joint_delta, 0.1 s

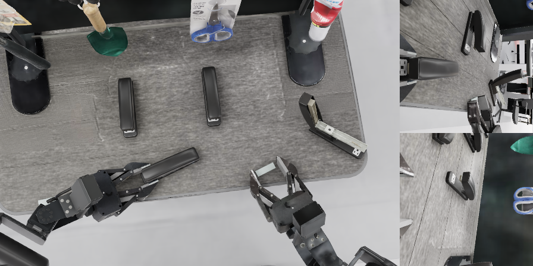R joints 0 -34 59 -72 -32 -32 -20, 377 -159 17, 90 32 -31, 33 -94 0, 55. L joints -16 32 -53 -62 22 -19 -35, 392 79 19, 30 -85 -43, -94 -33 0, 29. Camera 291 -15 942, 19 -2 -98, -13 -99 0

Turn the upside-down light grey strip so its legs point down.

R500500500501501499500501 L500500500500500500500471
